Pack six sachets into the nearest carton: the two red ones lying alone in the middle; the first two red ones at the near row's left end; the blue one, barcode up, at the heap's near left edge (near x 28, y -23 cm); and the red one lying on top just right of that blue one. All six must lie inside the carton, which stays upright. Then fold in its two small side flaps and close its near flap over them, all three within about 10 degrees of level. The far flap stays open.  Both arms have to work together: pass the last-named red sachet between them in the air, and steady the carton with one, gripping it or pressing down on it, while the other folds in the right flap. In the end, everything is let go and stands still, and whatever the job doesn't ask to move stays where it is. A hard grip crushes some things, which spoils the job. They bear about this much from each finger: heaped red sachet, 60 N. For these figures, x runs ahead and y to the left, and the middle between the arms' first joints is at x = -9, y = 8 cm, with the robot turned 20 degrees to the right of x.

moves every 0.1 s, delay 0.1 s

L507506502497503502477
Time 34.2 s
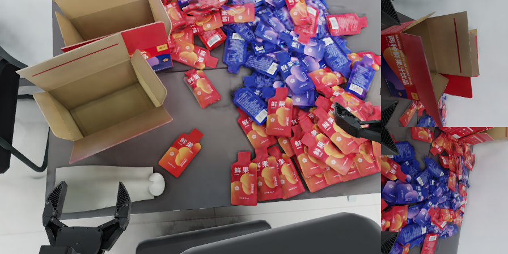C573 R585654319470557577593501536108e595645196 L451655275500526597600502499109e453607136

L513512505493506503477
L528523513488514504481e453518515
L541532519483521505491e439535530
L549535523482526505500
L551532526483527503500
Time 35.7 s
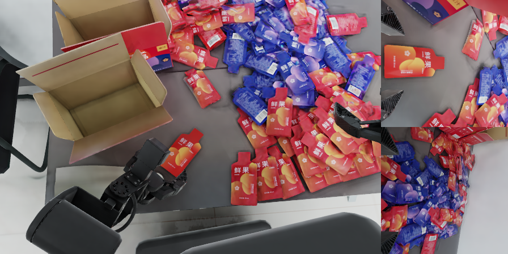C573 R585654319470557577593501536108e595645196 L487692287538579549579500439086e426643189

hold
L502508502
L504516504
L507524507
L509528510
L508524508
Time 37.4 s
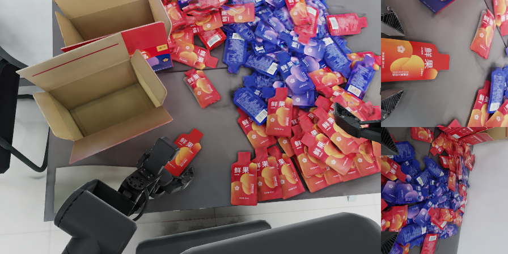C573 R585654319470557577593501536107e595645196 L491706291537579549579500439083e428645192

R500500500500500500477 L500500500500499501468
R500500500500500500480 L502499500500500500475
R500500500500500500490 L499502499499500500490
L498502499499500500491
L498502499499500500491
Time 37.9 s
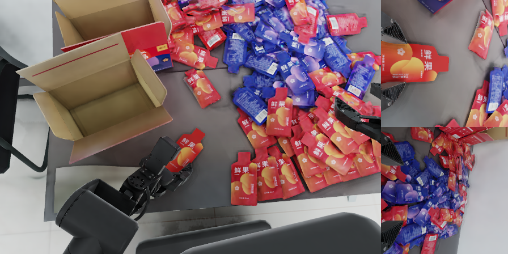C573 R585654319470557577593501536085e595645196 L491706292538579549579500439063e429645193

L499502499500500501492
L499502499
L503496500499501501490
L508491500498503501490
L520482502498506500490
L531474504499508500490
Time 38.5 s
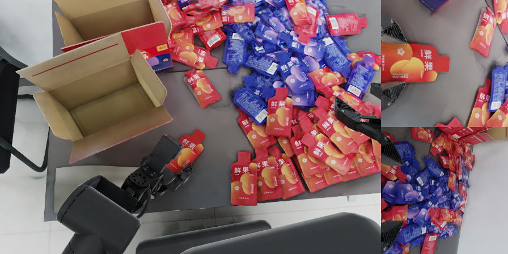C573 R585654319470557577593501536085e596644196 L494704291537581544577499436063e430646198

Re507496498 L539467506500511500490
Re509496497 L543465506499513499490
R503500499 L533471507500510499490
L523478506501507499490
L524478502500508500490
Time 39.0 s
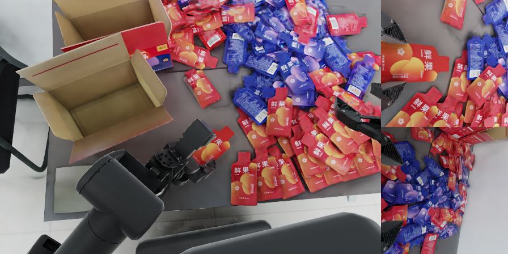C573 R585654319470557577593501536085e597643195 L509692292543583536566498425062e433646218

L529472503500510500490
Re509495497 L527461510501513502490e484464579
Re511495497 L532450511501517503490e491453590
R500505506496497501500 L523434516504519504490e490439591
R495508512492493503500 L512426519506520505490e489428583
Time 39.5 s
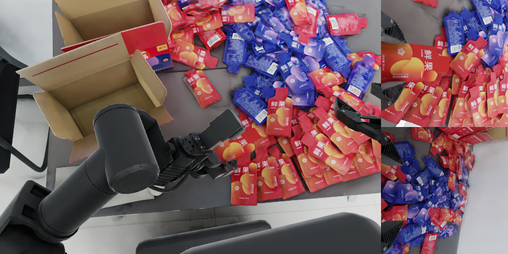C573 R585655319468559575593503538085e603641201 L523677291550584523547496412062e427633241

R484513527485486504500 L485426525510516506490e476425558
R475519538479480504500 L464434525512511506490
R464518542482479498500 L454447520510507505490
R456519539485480493500 L452455518509505504490e453443490
R450519526487483491500 L449465516508502503490e450446478
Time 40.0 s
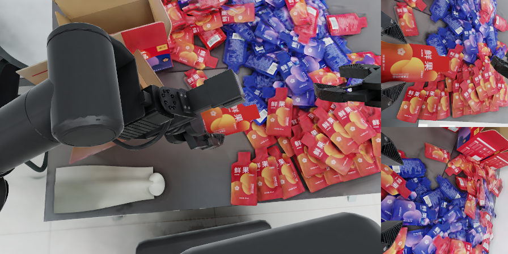C573 R569666334449577539577519561085e617633236 L507647300547585525528512405062e413604256

R457516519490487488500 L449473515507501504490
R459513510491491486500 L449483512505500503490
R469510507492495484500 L448487512504499502490
R470511501490497482500e484446563 L441500511501496502490
R469512498489497479500e468447564 L437509513500494502490
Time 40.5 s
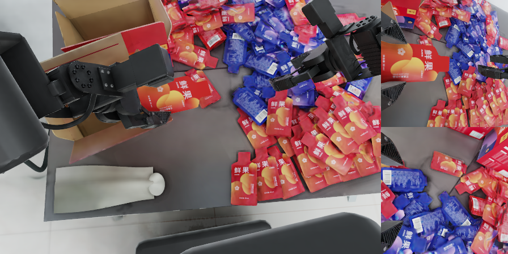C573 R549675338463591519571515569085e612616267 L479639308543584533529521407062e394588240

R470514497489499476500e450453562 L440525513496492501490
R469516495489500475500e433462555 L446535512494491500490
R476520496490501480500e435476538 L462537507493492500490
R481522497493501485500 L474532505494494499490
R491519498496502492500 L487522503496497499490
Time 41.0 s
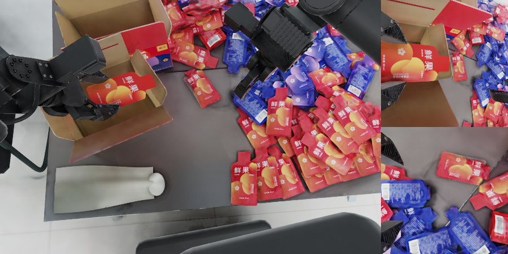C573 R537686336498600503573499568085e590601289 L455653315538587532542515410062e388587227

R494515496497501497500 L491516501497498500490
R500506499e498494502 L498507499
R499501497e503493502 L502502498
R502498500 L503500499
R502499499 L503500499
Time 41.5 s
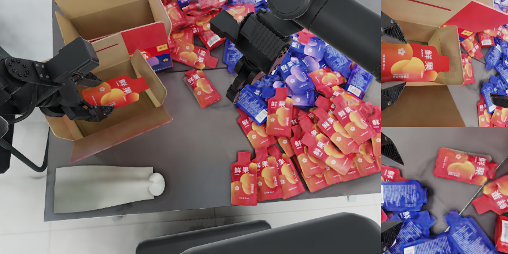C573 R535690336502600501573498568085e582600291 L452657315536588531544513411062e389588227

R500499498 L503500499
R500498498 L503500499
L502500499
hold
hold
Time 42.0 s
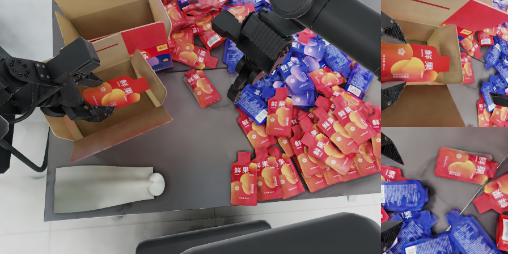C573 R535689335501600500574499568085e583600291 L453657315537588530544512411062e389588227

hold
hold
L496509502499498499490
L491518503497497499490
L485535507495495499490
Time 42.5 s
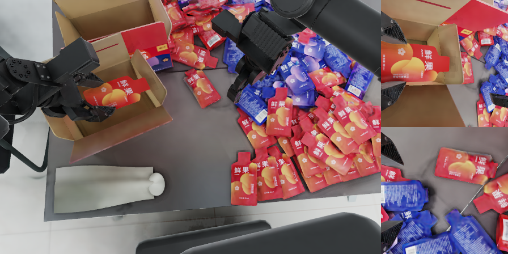C573 R535689335501600500574499567085e583599291 L451662316537588529546510412062e389590229

Re504489503 L483546510494494499490
R500507500e503489503 L485549508494494500490
R504511503503499497500 L489545508495495500490
R501522500503499497500 L494541508496496500490
R498531498503499497500 L496539507496497500490
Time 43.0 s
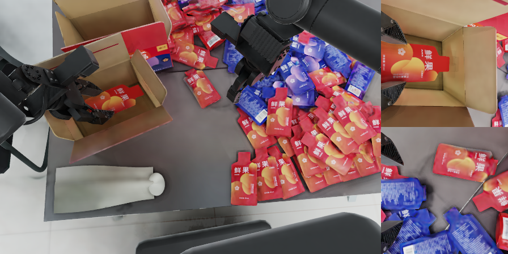C573 R535695337504600504573494568085e582599291 L446684321536590524553502415062e393598234

R498530497501499497500e491505500 L500537507497499500490e512522511
R499525496e492501501 L501536507497499501490e513523511
R502516501 L503530505
R501513500 L503524505
R499510499 L501517504
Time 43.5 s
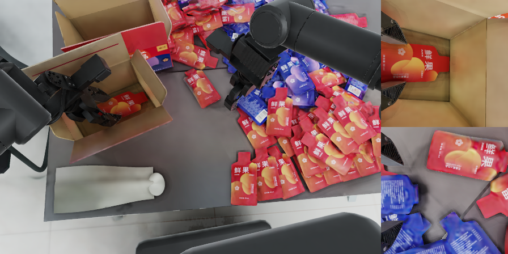C573 R535704336506600505573492568085e579601291 L447698324535591522554499416062e398605238

R499507498 L501512502
R499504499 L499506502
R499502499 L498503500
L498502500
L498502500
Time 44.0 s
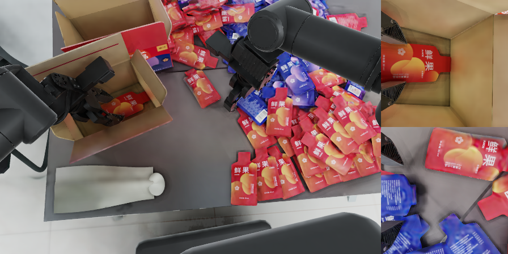C573 R535706336506600505573492568085e578602291 L447700324536591522554499416062e400607239

L498502500
L498502500
hold
hold
hold
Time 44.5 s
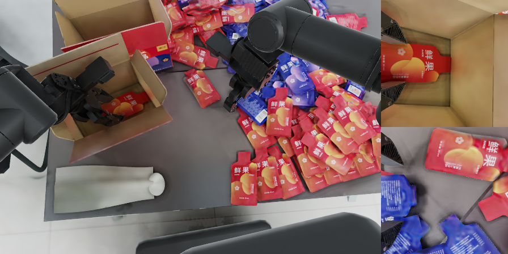C573 R535706336506600505573493568085e578602291 L447701324536591522554499416062e400607239

R500500500501500500468 L499501500500500500517
R500500500501500500468 L499500500500500500517
R501501499500500500475 L501499500500500500513
R501500500500500500490 L502498501500500500506
R501500500500500500492 L502498501
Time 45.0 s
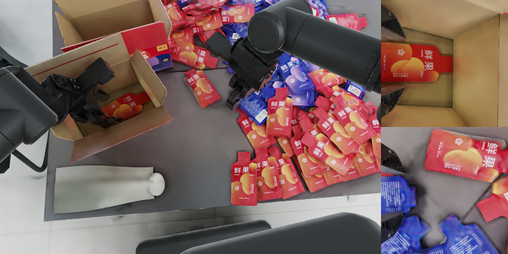C573 R535706336506600505573492568061e579602291 L447702324535591522554499416077e400607239

R501500500500500500492 L502498501
R501500500500500500492 L501498501
hold
R503499498 L500495500
R505498495 L500492499
R507498492 L498486499501501501500
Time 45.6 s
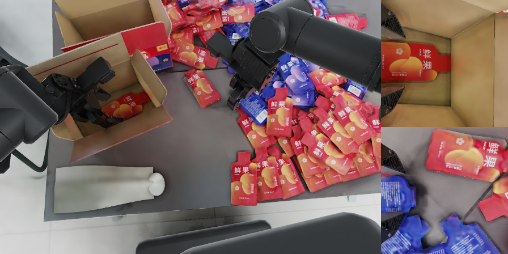C573 R536706335505600506573492568060e580602291 L447700324535591522554499416078e399606239

R509500490 L497481499
R503501493 L498476499502501501500
R496501496 L498474499503501502500
R485500498 L498473499504501503500
R475498499e478495505 L499473499504501503500
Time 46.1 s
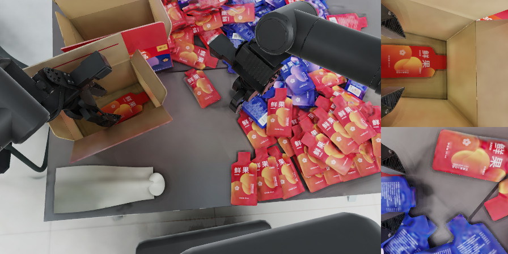C573 R536705334507600506573491568060e582602290 L447688323533591524552504415078e396602237

R468495501e477493505 L499474498505500504500
R473493506502499501490 L500474499505500504500
R475485513511500510490 L502472498506501505500
R475476520520501519490 L502470498507501506500
R486476511508515517504 L505467496509501508500
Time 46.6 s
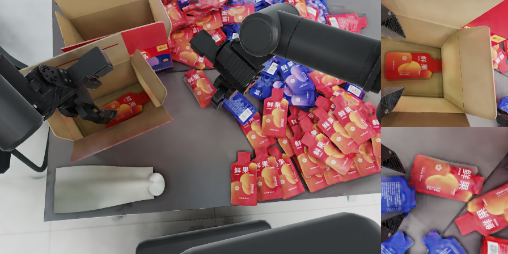C573 R521699339492597521574492566059e581602290 L448675322526591532550516415078e393597234

R489479497493528513500 L507465497511500509500e498499496
R487474499490533512500 L514462495513501510500e501503500
R487469498490533511500 L520462494515503511500
R485462494490532512500e515515489 L532466493512508506500
R483457491490532512500e516515487 L539469493508512501500
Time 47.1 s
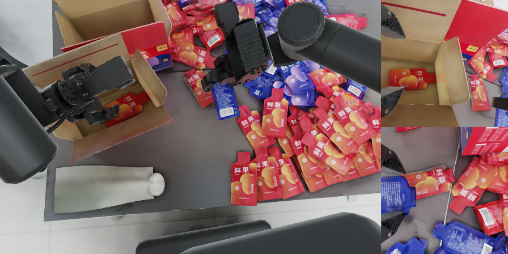C573 R515682337480597513598519508060e594607285 L458655319514584552540543419078e393595236

R483458489489532512500 L542473496500516494500
R483459489489532512490 L546476496493519489500
R483460488489532511490 L536473500493513492500
R483461487489531511490 L533470501494508495500
R481463486489531512490 L532469500498505499500
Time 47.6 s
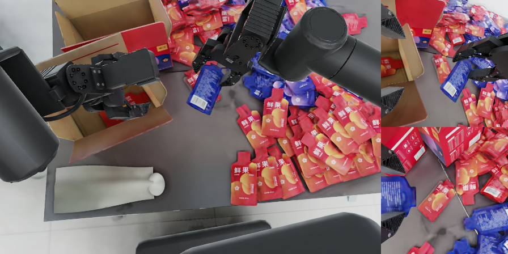C573 R508664333469595509582531452060e598612281 L478643316536585538524530408078e396591242

R479464485489531512490e496500502 L525470502501501502500
R479470486489529512490e493497505 L523477501503500504500
R482475490491528510490 L520482503505500505500
R485483492492524509490 L514493503505502504500e512489515
R486487492493518508490 L509500504504503502500e503487506
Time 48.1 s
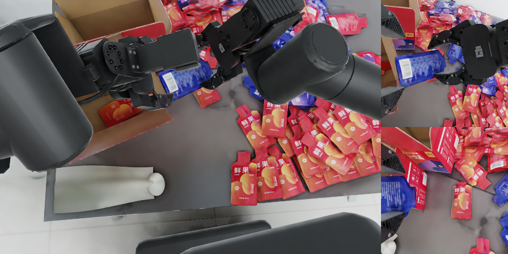C573 R500651327457589512538530412060e595613281 L489633317532585542520537409078e404588255

R490492495495512505490e493496505 L500503503
R492494497497508503490e496493506 L498502501
R497495500500504501490 L498501501
R498498500 L498501501e500495500
Le500495500
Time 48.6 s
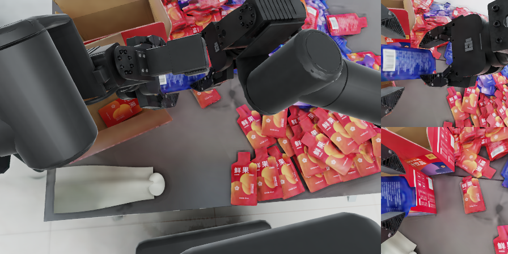C573 R498649326454588513524527407060e592614283 L490634317532585542519538409078e405585256

L498500502
hold
hold
hold
hold
